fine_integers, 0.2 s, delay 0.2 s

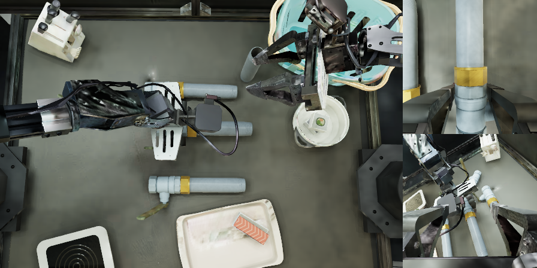R 189 -102 244, 4 87 -49, 88 -25 -39, 58. L 134 26 41, 1 -32 -95, -100 1 -1, 37. Camera 15 -5 734, 15 -2 -99, 1 -100 2
18891,-10223,24441,-18559,-10945,-6874,5814,13407,2592,4083,20379,-20636,3414,3683

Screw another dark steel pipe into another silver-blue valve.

18941,-9945,24369,-17318,-13365,-8309,5926,13231,2511,2280,20310,-20811,3560,0
